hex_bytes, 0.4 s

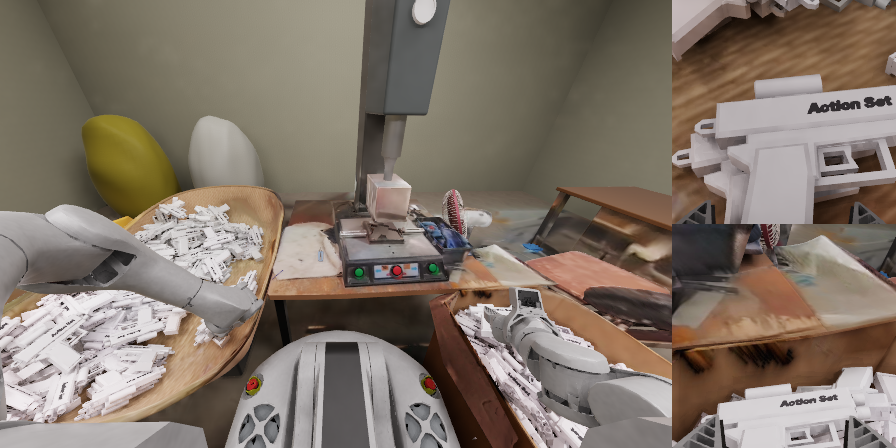R 475 498 382, 45 54 71, 89 -24 -38, 64. L -408 703 469, -51 80 31, 52 0 86, 71. Base. Camera 581, 1 49 87, 100 -1 0

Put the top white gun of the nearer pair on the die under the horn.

8008008008008008007457E37DD80B80F8087F1658800800800
